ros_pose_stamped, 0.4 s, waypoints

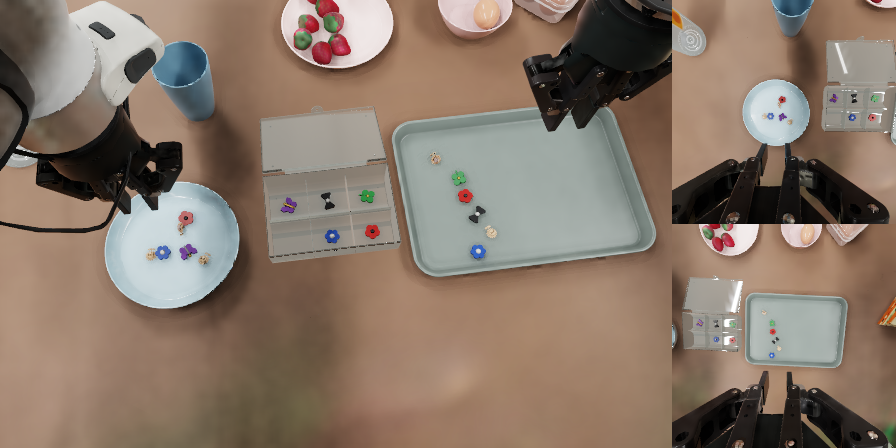R 376 -185 284, 0 0 -100, 4 -100 0, 26. L 374 258 213, 0 1 -100, 0 -100 -1, 26. Camera 110 74 750, 36 -4 -93, -13 -99 -1
right_pose: {position: {x: 0.3759, y: -0.1848, z: 0.2840}, orientation: {x: 1.000, y: 0.022, z: 0.000, w: 0.001}}
right_gripper: {position: 0.0256}
left_pose: {position: {x: 0.3740, y: 0.2577, z: 0.2131}, orientation: {x: -1.000, y: -0.001, z: 0.001, w: 0.006}}
left_gripper: {position: 0.0257}

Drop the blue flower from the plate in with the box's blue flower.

right_pose: {position: {x: 0.3526, y: -0.1323, z: 0.1794}, orientation: {x: 1.000, y: 0.011, z: -0.001, w: 0.001}}
right_gripper: {position: 0.0260}
left_pose: {position: {x: 0.3646, y: 0.2505, z: 0.1612}, orientation: {x: -1.000, y: -0.007, z: -0.002, w: -0.001}}
left_gripper: {position: 0.0263}
